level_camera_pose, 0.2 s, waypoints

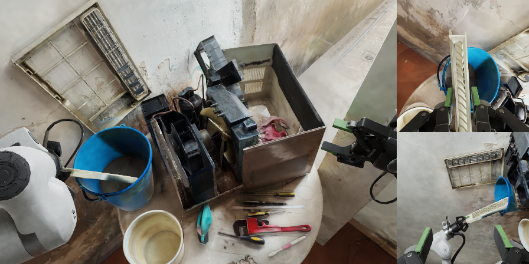R 257 571 368, -88 0 48, 0 100 0, 91. L -424 607 322, -36 82 45, 18 -41 89, 31. Camera 1140, -7 82 56, 100 9 0
R564643342412500548500600500091 L394652330464582545518459589031

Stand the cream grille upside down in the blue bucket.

R564643342412500547500600500090 L394652330466582545518459589072
